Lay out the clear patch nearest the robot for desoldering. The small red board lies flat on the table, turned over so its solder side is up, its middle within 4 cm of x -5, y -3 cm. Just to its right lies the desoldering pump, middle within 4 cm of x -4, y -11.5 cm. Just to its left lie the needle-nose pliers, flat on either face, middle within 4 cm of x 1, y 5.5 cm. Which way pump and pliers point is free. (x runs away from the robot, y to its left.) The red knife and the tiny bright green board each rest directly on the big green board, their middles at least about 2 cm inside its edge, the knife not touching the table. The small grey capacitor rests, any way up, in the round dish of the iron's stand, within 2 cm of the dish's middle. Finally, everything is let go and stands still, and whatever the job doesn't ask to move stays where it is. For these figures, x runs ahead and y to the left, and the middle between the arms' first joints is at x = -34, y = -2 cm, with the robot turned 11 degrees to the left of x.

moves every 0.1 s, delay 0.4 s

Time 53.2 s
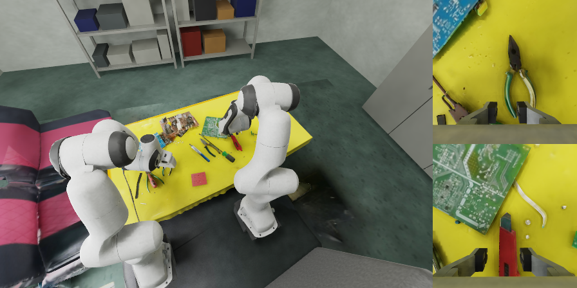C554 R528753452499600500594501533043e547613382 L416756391501600499599499486026e413613325

R503512506 L500506503
R503511506 L500505502
R503510506 L500504502
R503509507 L500503502
R503509507 L500502502
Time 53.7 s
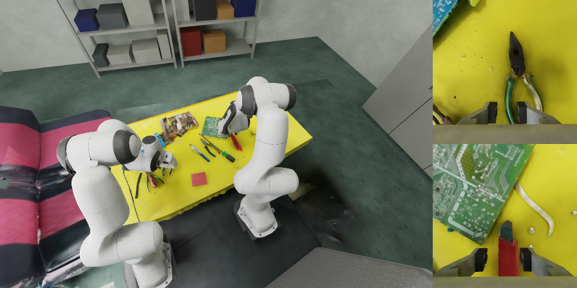C554 R527756454498600499594502533043e546616386 L416761392501600499599499486026e413616329

R503509507 L500502502
R503509506 L500502502
R503509506 L501502502
R503509506 L501502501
R503509507 L501502501
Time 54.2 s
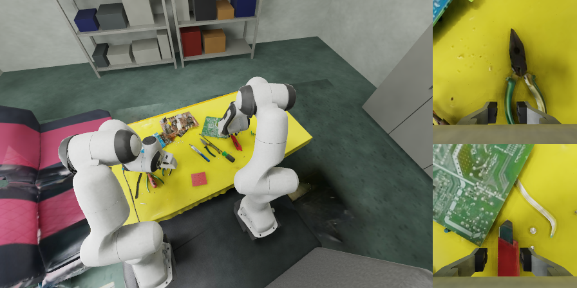C554 R527757454499600499594502533043e546617387 L416762392501600499599499485026e413617330

R503508507502499499500 L500502500
R502508507502499499500 L500502500
R502508507502499499500
R502509507502499499500 L500502500
R502508506
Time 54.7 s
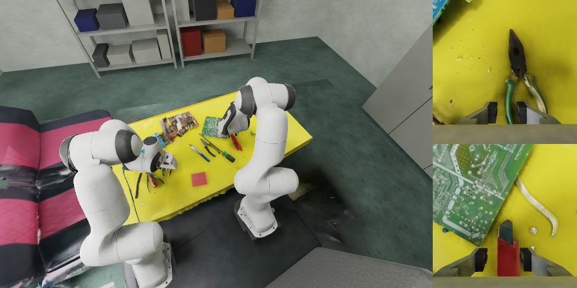C554 R527758454499600498594502533043e546618387 L416763393500600499599500485026e413618331

R501506504
R501504503
R501502502
hold
hold
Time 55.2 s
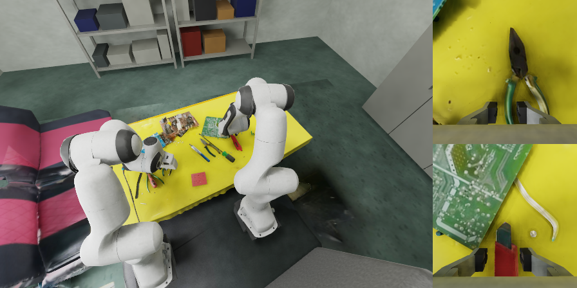C554 R528760455499600499594501533043e546619389 L416763393500600499599500485026e413618331

hold
hold
R500500500500500500460 L500500500500500500474
R500500500500500500460 L500500500500500500474
R500500500500500500474 L500500500500500500487
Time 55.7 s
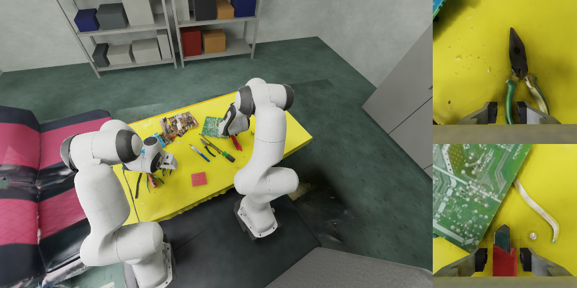C554 R528760456500600500594500534043e545619389 L416763393500600499599500485026e413618331

R500500500500500500476 L500500500500500500489
R500500500500500500476 L500500500500500500489
R500500500500500500476 L500500500500500500489
hold
hold
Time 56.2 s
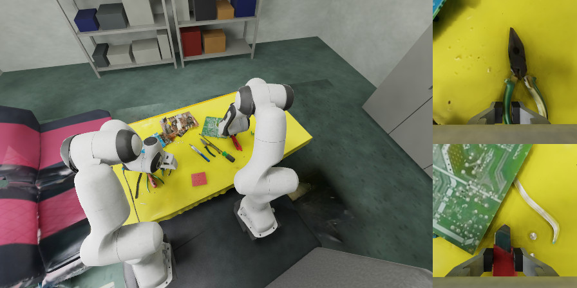C554 R528760456499600500594500534025e545619388 L416763393500600500599500485012e413617330

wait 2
R498486502 L502486499
R497472503500501500490 L503473498
R491461509500504500490 L510462495500499500490
R485452511500507500490 L516452491500498500490
R476458517499511500490 L525456482499493500490
R469469521499514501490 L532463474499490499490
R464482524498515501490 L538474467499487499490
R463492527497516502490 L541483465498487499490
R464498530497516502490 L541491466498487499490
R465502533497517502490 L540496468499488499490
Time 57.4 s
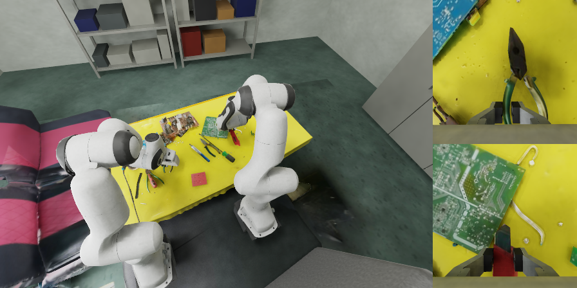C554 R523749463501600503597498526025e543616386 L421754394499600501599501489012e416613326

R466504535497517502490 L535504472500491499490
R465504535497517502490 L530511474500493499490
R465503535498516502490 L519517480500496499490
R464502535498516502490 L510523486
R464505535498514502490 L503522492
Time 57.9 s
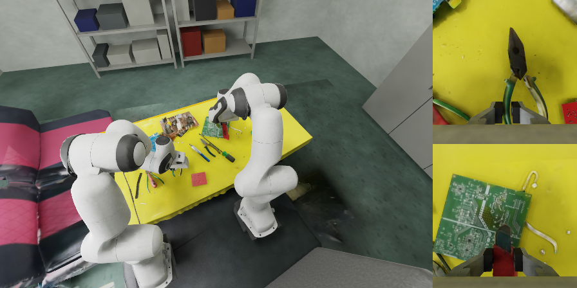C554 R510747473501600503600499506025e537620388 L438754384499600499600501503012e422610323

R464509535497512502490 L498519495
R472517528497509502490 L498511498
R479523521497506502490 L499504500
R488523513497504502490 L500499502501500500517
R494519507497503502490 L500497502501500500517
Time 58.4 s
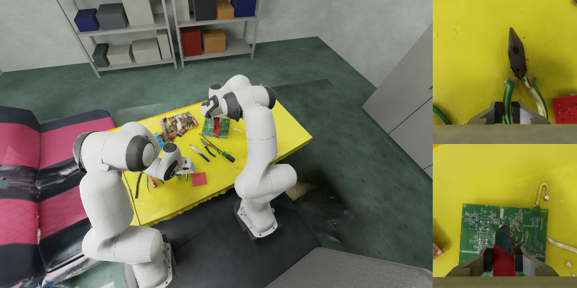C554 R499748485502600503599499490025e531628394 L443760380500600499600500506012e427613325

R497510504497502503490 L500497501501500500517
R497501502498502503490 L500497500
R497497501498502503516 L500484499
R497497499498502503516 L500470499
R497497499498502503516 L503458503500496501500
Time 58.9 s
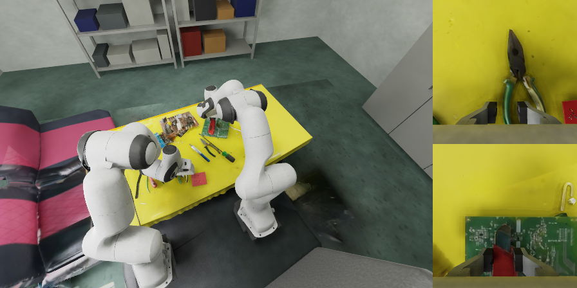C554 R493757491503600502599498485025e527638399 L443763380500600500600500506029e427614327

R497497499498502503500 L506450505499493501500
R499483499498501502500 L513455512499488500500
R500469499 L519465518498484499500
R511467495499491501500 L524480524498482499500
R521468489499484501500 L528492528497481499500
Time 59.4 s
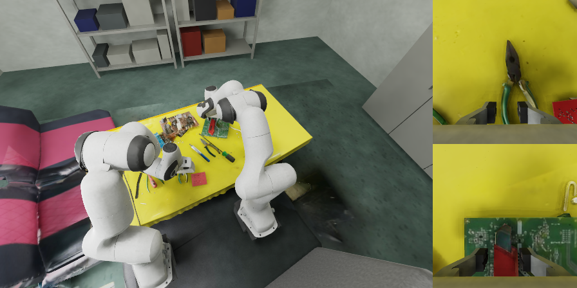C554 R493757491501600502598499483041e527638400 L444756382499600501600501508029e427612324

R534478482499478501500 L531500530497481499500
R544488475498475500500 L531505533497481499500
R547493471498473501500 L530509535497481499512
R546495470499471501500 L529510536496480499512
R544494470500470501500 L529510536496480498509
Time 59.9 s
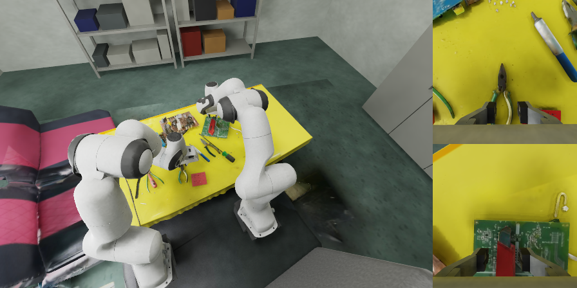C554 R495749493501600502600499493040e529635398 L452746391499600503596500528029e429609320

R543493470501470500500 L530509537496480498500
R543492470501470500512 L530508537497481498500
R542491470501470500512 L530508537497481499500
R542491470501470500508 L531507537497481499500
R542491471501469500500 L531507537497480498500
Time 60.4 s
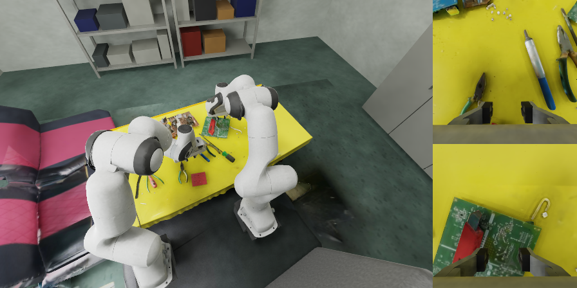C554 R512750487500600499597500525040e538629396 L462747404499600502587500550039e435614326

R541492471502469500500 L523506527497486498500
R541492471502469500500 L514506516497491498500
R540492470502470500500 L506505506496495498500
R540492470501470500500 L502503501496497498500
R540492470501469500500 L502501499496498498500
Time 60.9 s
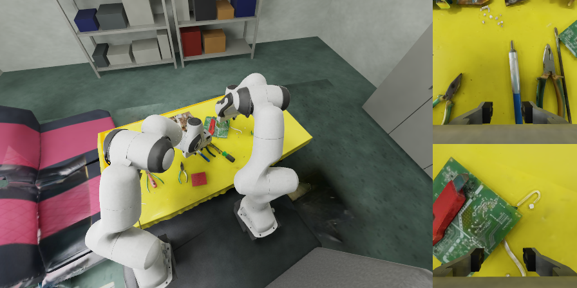C554 R527750481500600499582501557051e547624393 L473748417498600503573499568039e440621332

R540492471501469500500 L502500499497498498500
R539492471502469500500 L502500499
R539492471502469500500 L502500499
R536492472502471499500 L502501499
R531492474502474499500
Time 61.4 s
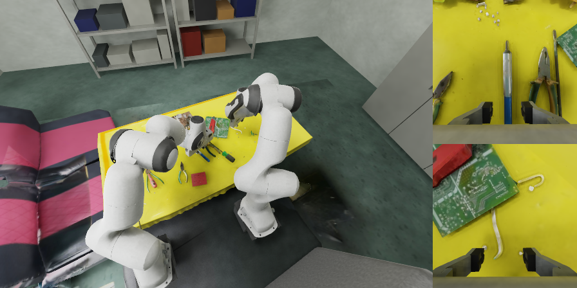C554 R543750475499600498558502582051e555620390 L474749419499600501570500571039e442624334

R525492476502477499500
R514492480501483499500
R511492482501486499500
R509492483501487499500
R509492484502487499500
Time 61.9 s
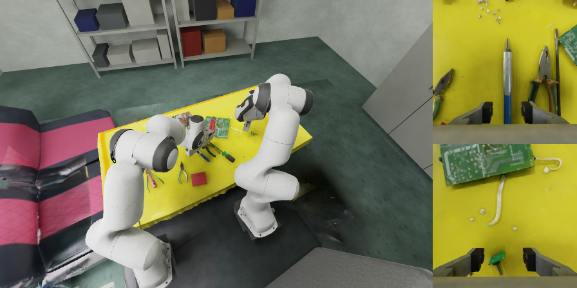C554 R556750470499600499532502595051e562618387 L474749419500600500570500572039e442624334

R509493484502488499500
R509493484502489500500
R509493484501489500500
R508493484501490499500
R507492485501491499500
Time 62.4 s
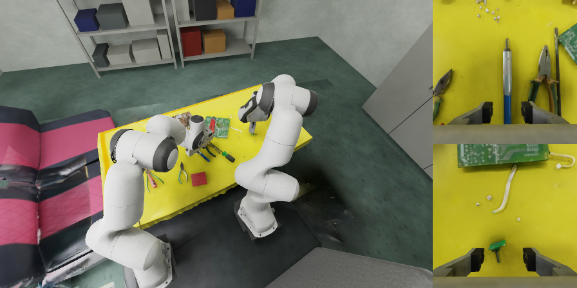C554 R561750467499600499519502598051e565617385 L474750419500600500570500571039e442624334

R504492486501493499500
R501492487502494499500
R499492487502495499500
R499493488501495499500
R499493488501495499500
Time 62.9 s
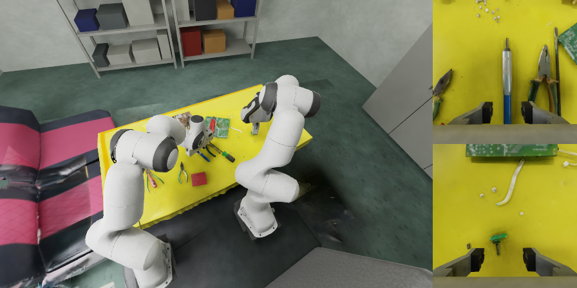C554 R565750466498600499511502599051e567617384 L474750419500600500570500571039e442624334

R500493488501495499500
R500493489501496499500
R500495491
R500497495
R500499498
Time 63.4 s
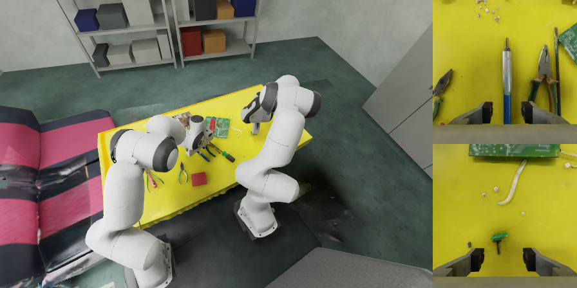C554 R565749465499600499508501600051e568616383 L474750419500600500570500571039e442624334

hold
R500502502
R500502503
R500502503
R500502503
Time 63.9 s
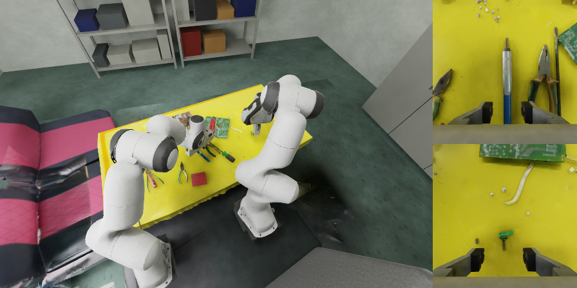C554 R565747462500600500506500600051e568614381 L474750419500600500570500571039e442624334

R500502503
R500502503
R500502503
R500502503
R500502503
R500502503
R500502503
R500502502
R500502501
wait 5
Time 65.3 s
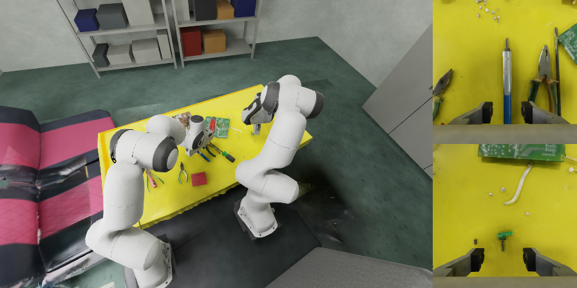C554 R565748463499600500506500600051e568615382 L474750419500600500570500571039e442624334

R498510501500496500500 L495509506
R497518501500493500500 L491517510
R496524502500490500500 L489523514
R496522502500492500500 L491522513
R496521503500495500500 L493523513
R497517503 L496521512
R497514503 L497519510
R497512502 L498516509
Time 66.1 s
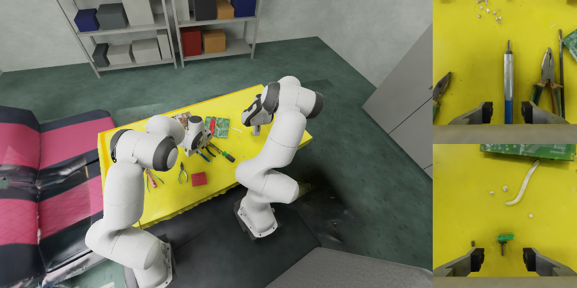C554 R564752462499600500500500600051e569617383 L472752420500600500569500572039e442625335

R498510502 L499514508
R499509502 L500513507
R499507502 L500511506
R500506502 L500510505
R499505502 L500508505
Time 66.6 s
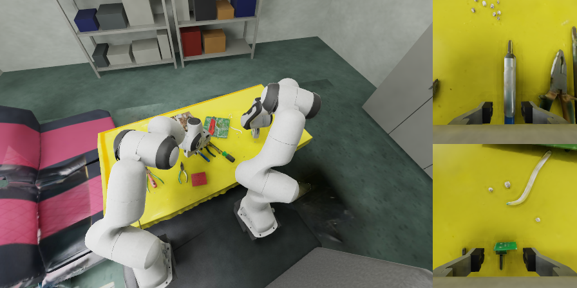C554 R563758463498600499497501600051e570621387 L470758422500600499569500572039e441630339

R499504502 L500507505
R499503502 L500507505
R499503502 L500507505
R499502501 L500507504
R499502501 L500507504
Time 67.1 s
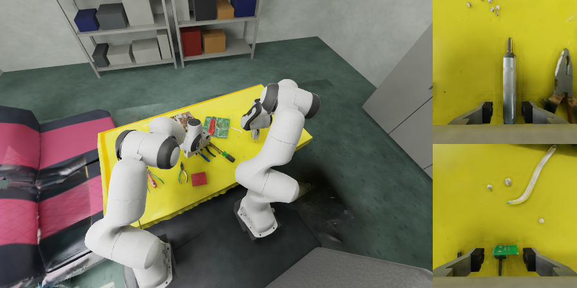C554 R563760463498600499497501600051e570622389 L470760422500600499569500572039e442631340

R499503501 L500507504
R499503501 L500506504
R499503501 L500506505
R499502501 L500506505
R500502501 L500507505
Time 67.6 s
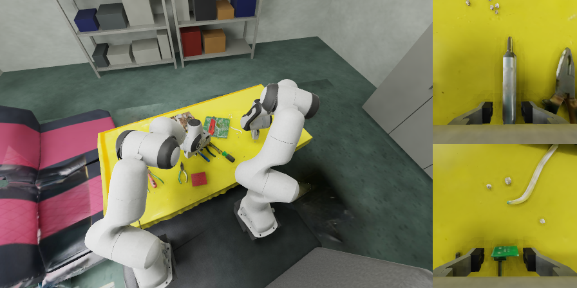C554 R563761463498600499496501600051e570623389 L470761422500600499569500572039e442632340

R500502501 L500507504
L499505503
L499503502
L499501502
hold
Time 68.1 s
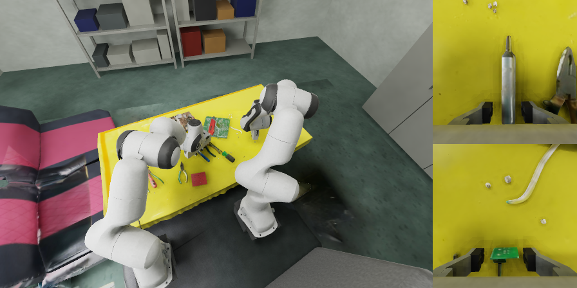C554 R563761463499600499497501600051e570623390 L470762423500600499570500572039e442633341

hold
hold
hold
hold
hold
